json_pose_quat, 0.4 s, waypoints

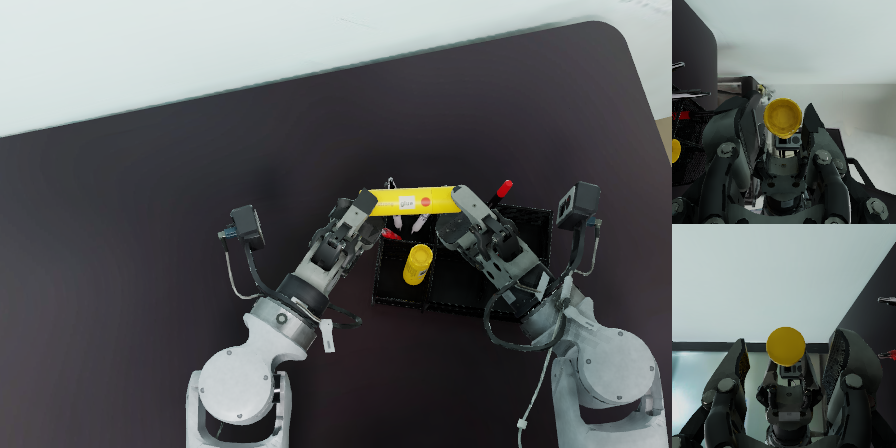R 493 -137 251, 90 44 1, 1 0 -100, 64. L 510 -35 252, 70 -72 0, 0 0 100, 31. Camera 234 58 1164, 28 -6 -96, -21 -98 0
{"right": {"position": [0.493, -0.137, 0.251], "rotation": [0.601, -0.598, 0.373, -0.377], "gripper": 0.064}, "left": {"position": [0.510, -0.035, 0.252], "rotation": [0.656, 0.654, 0.266, 0.266], "gripper": 0.031}}

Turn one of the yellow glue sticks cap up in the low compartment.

{"right": {"position": [0.495, -0.136, 0.251], "rotation": [0.600, -0.599, 0.373, -0.376], "gripper": 0.008}, "left": {"gripper": 0.000}}
